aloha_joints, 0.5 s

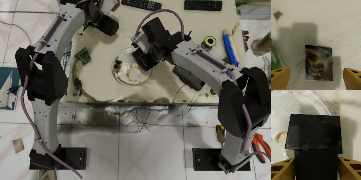R joints 33 122 91 -38 -5 -14, 397 -28 42, 24 28 -93, 74 -67 -1, 49. L joints -15 141 127 -53 9 20, 545 138 60, 33 -25 -91, -60 -80 0, 66. Camera 83 16 743, 25 0 -97, 1 -100 0
[-0.264, 2.464, 2.218, -0.927, 0.164, 0.351, 0.70, 0.579, 2.127, 1.590, -0.669, -0.091, -0.237, 0.52]

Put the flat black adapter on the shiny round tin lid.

[-0.275, 2.504, 2.205, -0.886, 0.151, 0.334, 0.70, 0.577, 2.151, 1.572, -0.641, -0.093, -0.241, 0.07]
